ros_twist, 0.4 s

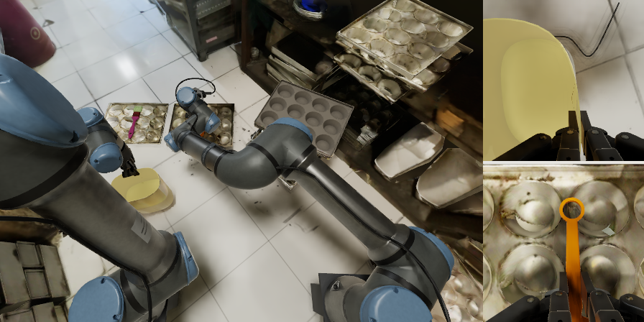R 775 239 64, 34 0 -94, 1 -100 0, 15. L 416 440 201, -11 -3 -99, 94 31 -11, 5. Camera 76 1 1007, 44 2 -90, 3 -100 -1

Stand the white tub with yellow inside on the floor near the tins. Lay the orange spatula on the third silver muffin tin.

right_twist: {linear: {x: 0.000, y: -0.001, z: -0.015}, angular: {x: 0.00, y: 0.00, z: 0.00}}
right_gripper: {position: 0.000}
left_twist: {linear: {x: -0.001, y: 0.001, z: -0.014}, angular: {x: 0.00, y: 0.00, z: 0.00}}
left_gripper: {position: 0.000}
